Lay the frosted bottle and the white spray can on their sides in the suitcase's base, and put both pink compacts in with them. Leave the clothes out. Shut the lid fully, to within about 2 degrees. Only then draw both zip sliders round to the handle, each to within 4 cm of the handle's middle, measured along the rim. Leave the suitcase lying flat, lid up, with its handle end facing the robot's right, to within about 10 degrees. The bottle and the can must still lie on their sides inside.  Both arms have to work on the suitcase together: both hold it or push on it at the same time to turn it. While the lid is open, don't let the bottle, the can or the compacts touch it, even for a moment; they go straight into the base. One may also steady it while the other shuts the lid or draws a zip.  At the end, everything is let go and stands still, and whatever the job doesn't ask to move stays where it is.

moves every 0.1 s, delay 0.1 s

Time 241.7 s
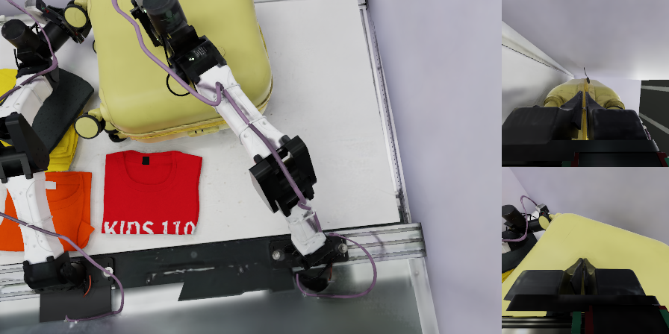C579 R442658371446533578582500557000 L394693399557502582495400506009

R499504500 L510492494503504501500
R499504500 L509491495503503501500
R499504500 L508487496504503501500
R499504500 L507485497505503501500
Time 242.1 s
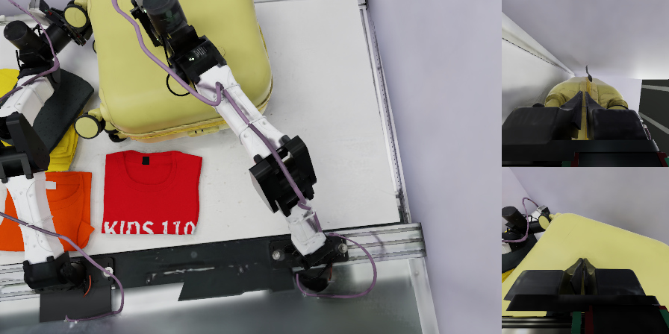C579 R442658371446533578582500557000 L395695398558503581495400507009

R499504500 L506485497505503501500
R499504500 L506485497505502501500
R499504500 L506485498505502501500
R500504500 L505486499504501501500
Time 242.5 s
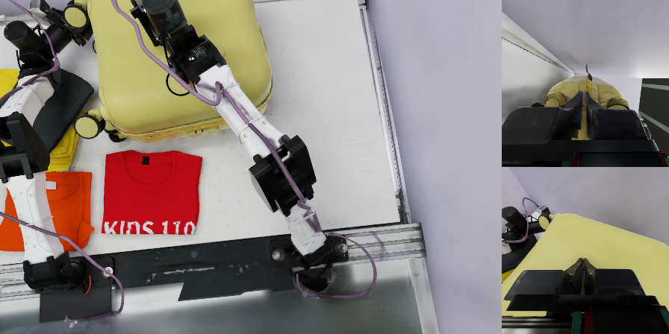C579 R442658371446533578582500557000 L396694398559502580495400506009

R500503499 L504487499503501501500
R500503499 L503488499503501501500
R500503499 L503488499503501501500
R500503500 L503488499503501501500
R500503499 L503489499503501501500
R500503499 L503489499
R500503499 L503490499
R501503500 L503493499
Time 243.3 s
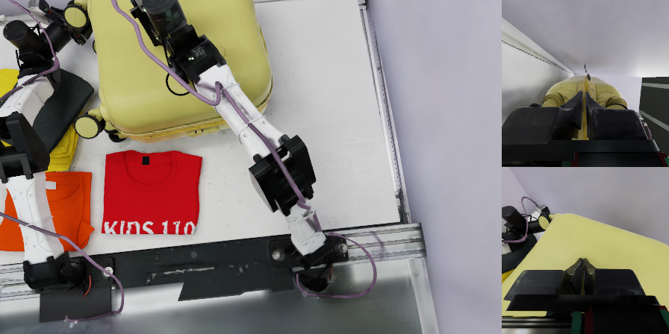C579 R442658371446533578582500557000 L396693398559501581495400505009

R500503500 L503497499
R501503500 L503497499
R500503499 L503497499
R500503499 L503498499
R500503499 L503497499
R501503500 L503497499
R501503500 L503498499
R500503500 L502498499
R500503500 L502498499
R500503499 L502498499
R503515496496500497500 L508498494500506500500
R505527493492499494500 L513498488500512500500
R506536491489500493500 L514498486500513500500
R507544490487500491500 L515497483501515500500
R508550489485500490500 L514497484501513500500
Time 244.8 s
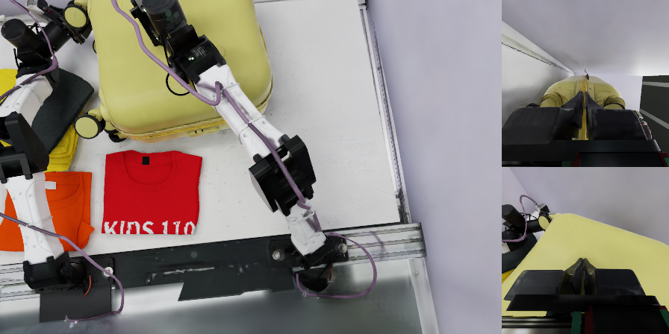C579 R442658371446533578582500557000 L396692398560501580496400504008

R509555487484499489500 L514497485501512499500
R509559487483499488500 L513497486501511499500
R510562486482500487500 L513497485502510500500
R509561487482500488500 L512497483501510500500
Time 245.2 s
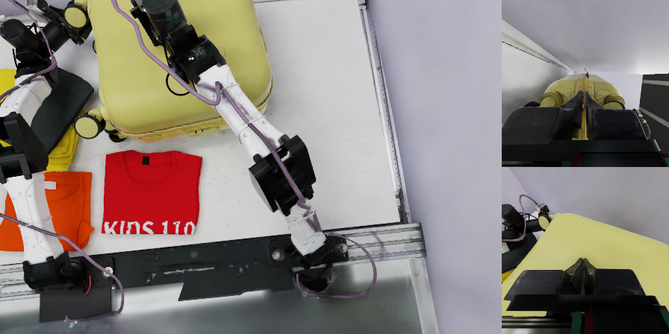C579 R442658371446533578582500557000 L396692397562501579496400504008

R509561487482500488500 L511497482501510500500
R509561487483499488500 L511497481501510499500
R509561487483500488500 L511497480502510500500
R509561487483500488500 L511497479502510500500
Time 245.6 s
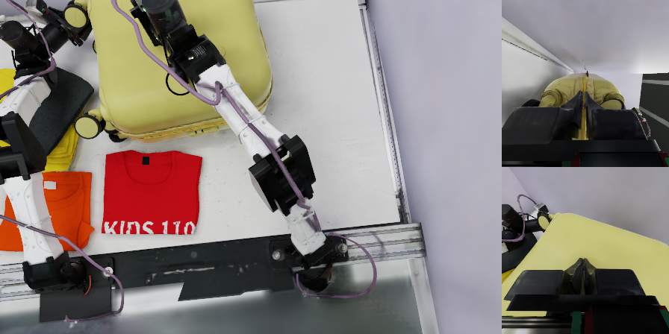C579 R442658371446533577582500557000 L396692396562500579496400504008

R509561487483500488500 L511498479501510500500
R509561487483500488500 L510498478501510500500
R509561487483500488500 L509498478501509500500
R509561487483500488500 L509499479500508500500
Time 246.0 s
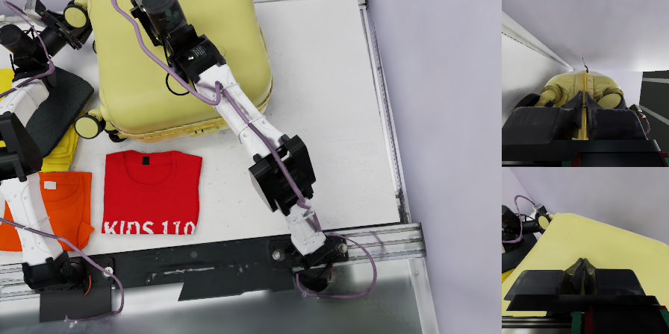C579 R442658371446533577582500557000 L395691393563500578496400503008

R509561487483500488500 L509499481501508500500
R509561487483500488500 L509499481501507501500
R509561487483499488500 L507501481500506501500
R509561487483499488500 L506501479500505501500
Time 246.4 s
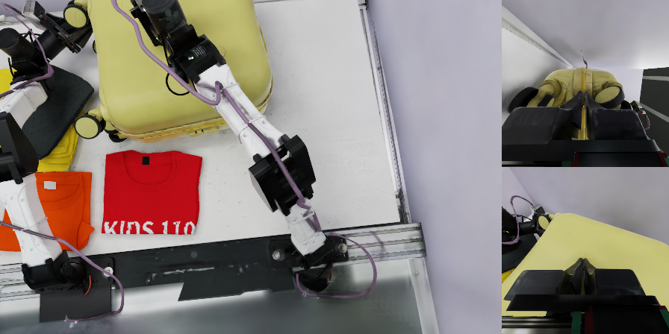C579 R442658371446533577582500557000 L396691389564500577497400503009

R509561487483499488500 L506501479500505501500
R509561487483500488500 L505501478500504501500
R509561487483500488500 L505501478500503501500
R509559488483500489500 L505501476500503502500
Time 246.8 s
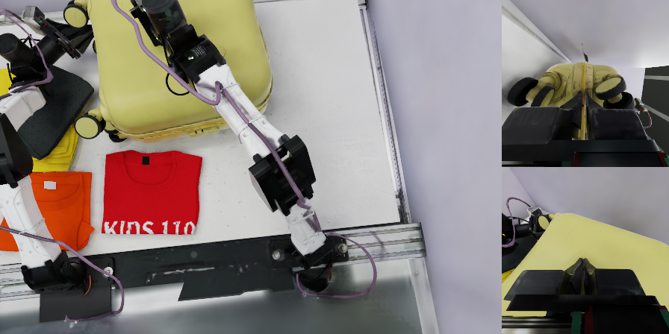C579 R442658371446533577582500557000 L396691385564502577498400503009

R508557489484500489500 L505501474500502502500
R506546492488499492500 L505502475
R505537493491499493500 L506502476499502501500
R504529495493499495500 L506501481
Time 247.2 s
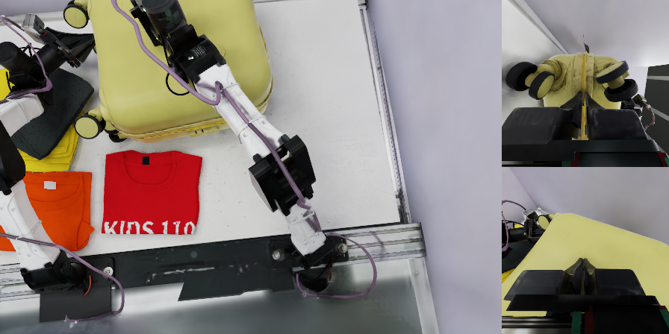C579 R442658371446533577582500557000 L397691378564504577501400504009

R503526496494500496500 L505501485
R503523496494500496500 L504502488
R502518497496500497500 L504502490
R502515497496499498500 L503502490
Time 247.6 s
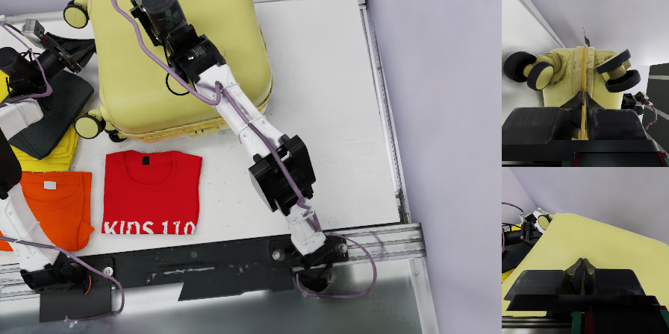C579 R442658371446533577582500557000 L398691375564504577502400504009

R502512498497499498500 L503502491
R501510498498499499500 L503502491
R501507499499500499500 L503502492
R501504499500500500500 L503502492
